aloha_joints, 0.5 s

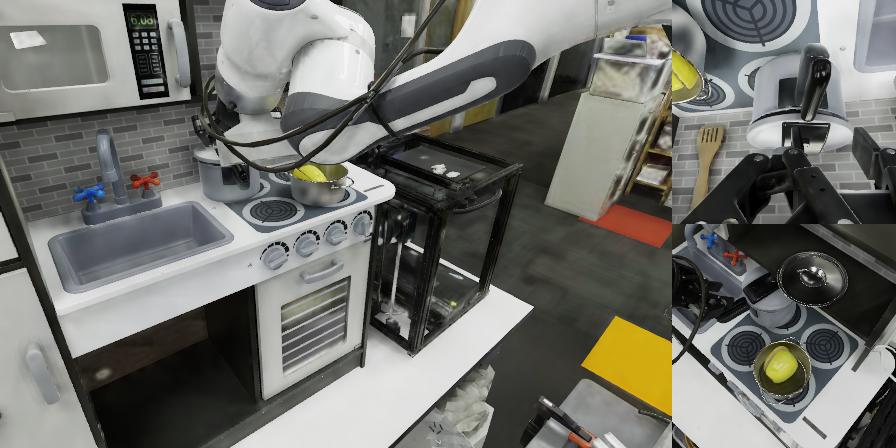R joints -15 12 38 -102 -50 140 65, 713 208 136, 68 -17 -72, 23 97 -1, 42. Camera 87 522 377, 65 -58 -49, -65 -76 4
[-0.255, 0.206, 0.671, -1.785, -0.879, 2.437, 1.129, 0.48]

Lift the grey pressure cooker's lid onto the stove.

[-0.261, 0.178, 0.672, -1.825, -0.871, 2.437, 1.157, 0.48]
